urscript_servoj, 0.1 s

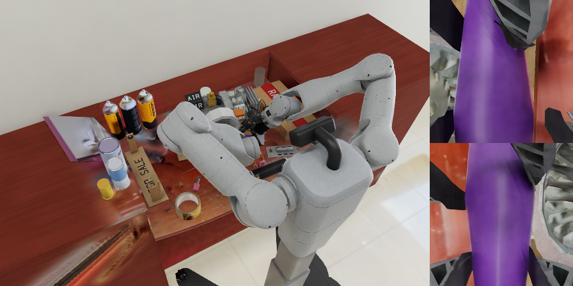R joints -157 45 141 -118 72 26 2, 421 -9 92, 36 51 -78, 93 -20 30, 40. L joints 147 67 -126 -130 -77 39 37, 429 43 92, 71 -17 -68, -67 13 -73, 67. Camera -363 525 1178, 57 -31 -76, -48 -88 0
servoj([-2.7346, 0.7940, 2.4545, -2.0632, 1.2505, 0.4514, 0.0415]) # right
rq_move(132) # right
servoj([2.5589, 1.1657, -2.2059, -2.2693, -1.3514, 0.6861, 0.6374]) # left
rq_move(46) # left

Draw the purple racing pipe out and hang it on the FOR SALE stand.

rq_move(255) # right
servoj([2.5624, 1.1781, -2.2021, -2.2548, -1.3500, 0.6799, 0.6380]) # left
rq_move(45) # left
